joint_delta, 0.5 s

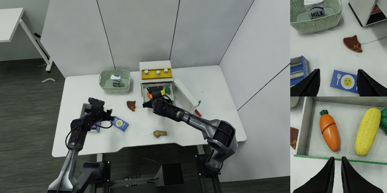R joints 53 99 -78 -33 55 61, 326 -36 201, 56 4 -82, 10 -99 2, 8. L joints -8 60 -46 -17 41 25, 277 231 232, 62 -26 -74, -38 -92 0, 48. Camera -99 32 1038, 48 -1 -88, -7 -100 -2

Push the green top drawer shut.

R605456722296450864492 L500500500500500500501
